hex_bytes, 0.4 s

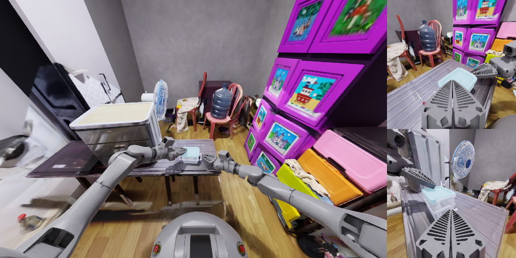R 66 613 518, -72 30 63, 66 0 75, 0. L -59 558 524, 64 52 57, 67 1 -75, 0. Base. Camera 658, 0 58 81, 100 1 0

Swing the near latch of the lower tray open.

7FE82B7E37EA7F080AFFF7FF7FE7FF800800800FFF800800800
